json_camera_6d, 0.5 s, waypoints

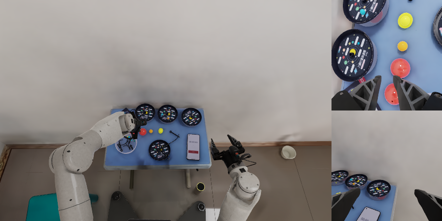R 260 139 1024, -25 -68 69, 97 -22 14, 82. L -155 90 1229, 21 14 97, 15 97 -18, 19. Camera 1197, 2 -50 -87
{"right": {"position": [0.260, 0.139, 1.024], "rotation": [-0.058, -0.704, -0.708, 0.966, -0.218, 0.137], "gripper": 0.082}, "left": {"position": [-0.155, 0.090, 1.229], "rotation": [0.966, -0.185, -0.179, 0.153, 0.972, -0.178], "gripper": 0.019}}

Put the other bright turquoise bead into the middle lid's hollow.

{"right": {"position": [0.260, 0.139, 1.024], "rotation": [-0.058, -0.704, -0.708, 0.966, -0.218, 0.137], "gripper": 0.082}, "left": {"position": [-0.215, 0.132, 1.214], "rotation": [0.962, 0.226, -0.154, -0.259, 0.931, -0.255], "gripper": 0.011}}
